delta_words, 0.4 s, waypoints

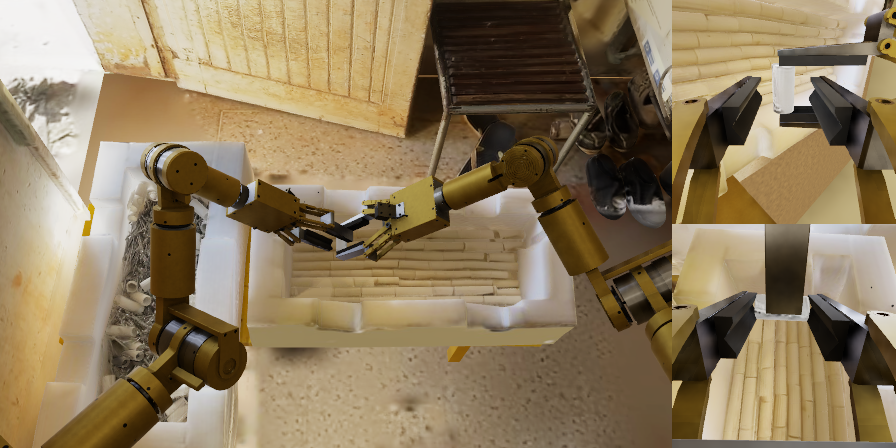R 30 1065 517, -71 71 0, -1 0 100, 41. L 15 1058 518, 71 70 1, 70 -71 -1, 41. Camera 1099, 1 89 46, 100 -1 0

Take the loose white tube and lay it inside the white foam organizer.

R right 60 down 30 tipnear 4 cw 12 tipright 4 close 41 L left 30 up 30 tipaway 0 open 1
